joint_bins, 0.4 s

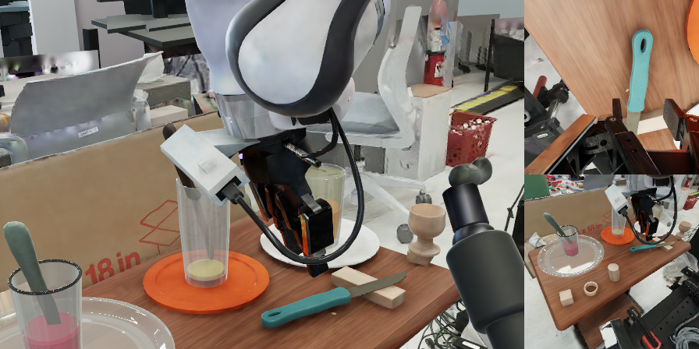R joints 1 19 -1 -127 -25 138 129, 523 -51 80, -9 -27 -96, 94 -34 0, 45. Camera 72 489 434, 65 -68 -35, -72 -69 0

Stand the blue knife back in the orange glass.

130 136 128 134 128 129 133 128
